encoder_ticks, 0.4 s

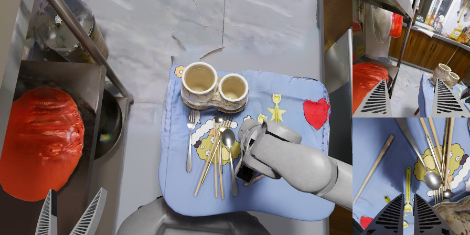R joints 28 -42 -109 -103 -30 -4 66, 524 -144 36, 25 -9 -96, 39 92 1, 23. L joints 126 -17 -9 -163 -16 23 -14, 333 257 230, 92 -1 -38, 11 -95 30, 119. Camera 374 3 857, 22 9 -97, 9 -99 -7
2372,1570,813,878,1708,1997,2804,23,3485,1856,1943,188,1860,2312,1889,119

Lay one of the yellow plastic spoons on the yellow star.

2396,1592,759,894,1725,1981,2770,23,3485,1856,1943,188,1860,2312,1889,119
